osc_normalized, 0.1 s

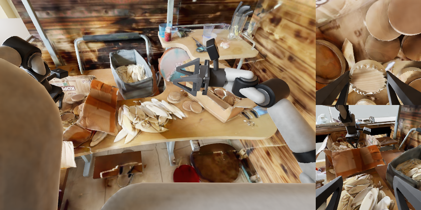R 474 -7 198, 22 97 -10, 98 -22 0, 69. L 486 458 47, 16 11 -98, -27 -95 -15, 48. Base. Camera 65 61 483, 70 -1 -71, 0 -100 1

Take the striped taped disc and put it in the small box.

[0.000, 0.000, 0.000, 0.000, 0.000, 0.000, -0.52, 0.012, -0.036, 0.116, 0.004, -0.021, -0.008, 0.93, 0.000, 0.000, 0.000]
